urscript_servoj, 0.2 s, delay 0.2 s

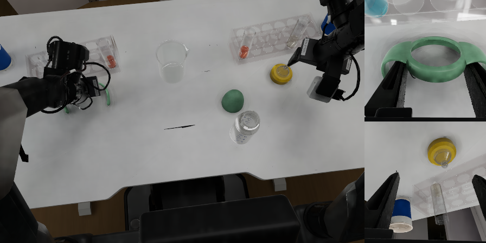R joints 3 115 -99 66 0 -151, 346 -312 140, 17 1 -98, 41 91 8, 81. L joints -16 120 -69 15 12 -18, 411 250 38, 46 8 -88, 10 -99 -4, 62. Camera 55 26 706, 33 -4 -94, -13 -99 0
servoj([0.0597, 2.0053, -1.7302, 1.1555, -0.0004, -2.6440]) # right
rq_move(36) # right
servoj([-0.2729, 2.0929, -1.1998, 0.2579, 0.2056, -0.3172]) # left
rq_move(86) # left

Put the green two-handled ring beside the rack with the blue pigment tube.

servoj([-0.2726, 2.1000, -1.1877, 0.2441, 0.2034, -0.3177]) # left
rq_move(58) # left
